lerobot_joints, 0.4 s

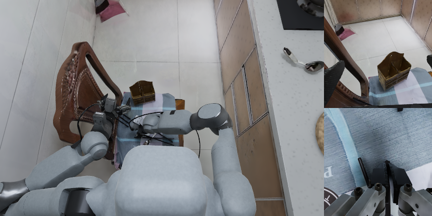R joints 4 88 -94 67 83 -30 6, 394 155 15, 10 29 -95, 95 -31 0, 7. L joints 74 -23 -14 -142 -71 20 -47, 452 213 417, 88 -11 -46, -13 -99 -1, 100. Camera 4 -3 1379, 38 1 -92, 5 -100 1
{"right_j1.pos": 3.6, "right_j2.pos": 88.1, "right_j3.pos": -94.0, "right_j4.pos": 67.0, "right_j5.pos": 83.5, "right_j6.pos": -30.1, "right_j7.pos": 5.6, "right_grip.pos": 7, "left_j1.pos": 73.8, "left_j2.pos": -23.5, "left_j3.pos": -14.4, "left_j4.pos": -142.0, "left_j5.pos": -71.4, "left_j6.pos": 19.6, "left_j7.pos": -47.0, "left_grip.pos": 100}

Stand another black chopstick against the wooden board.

{"right_j1.pos": 3.0, "right_j2.pos": 88.2, "right_j3.pos": -93.9, "right_j4.pos": 67.2, "right_j5.pos": 83.7, "right_j6.pos": -30.2, "right_j7.pos": 6.2, "right_grip.pos": 21, "left_j1.pos": 73.8, "left_j2.pos": -23.5, "left_j3.pos": -14.4, "left_j4.pos": -142.0, "left_j5.pos": -71.4, "left_j6.pos": 19.6, "left_j7.pos": -47.0, "left_grip.pos": 100}
